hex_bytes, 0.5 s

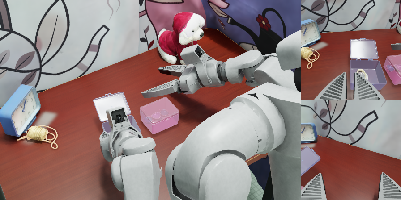R 11 934 1097, -81 47 36, 41 0 91, 118. L -110 915 854, -28 59 76, 93 -3 36, 16. Base. Camera 1004, 0 68 74, 100 0 0

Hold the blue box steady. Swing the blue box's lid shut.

8487F38A48177A07FD01D800800800800800800DBE800800800
